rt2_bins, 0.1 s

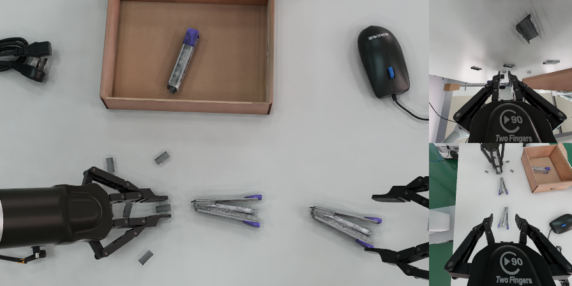R 383 -193 107, 14 66 -74, 98 -21 0, 60. L 418 81 13, 14 -75 -64, 98 18 0, 22. Camera 299 -2 847, 25 1 -97, 0 -100 -1

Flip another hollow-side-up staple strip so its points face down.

0 128 128 128 128 128 128 100 128 128 128 128 128 128 199
